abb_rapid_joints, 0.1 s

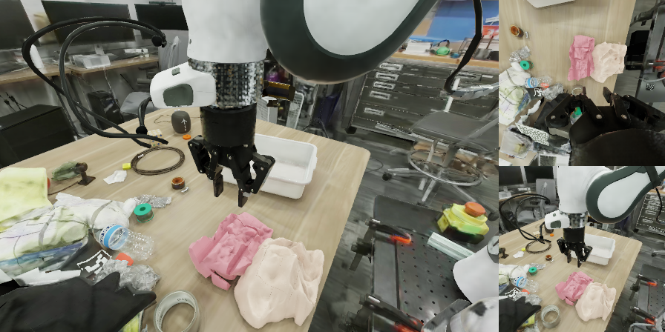R joints -22 4 44 -129 -6 132 -64, 491 193 282, 1 0 -100, -100 0 -1, 46. Camera 334 428 545, 37 -72 -58, -88 -47 2
MoveAbsJ [-22.0,4.3,44.0,-129.0,-6.0,132.3,-64.4], vmax, fine, tool0;
g_MoveTo 46.1;

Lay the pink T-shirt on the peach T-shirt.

Stop;
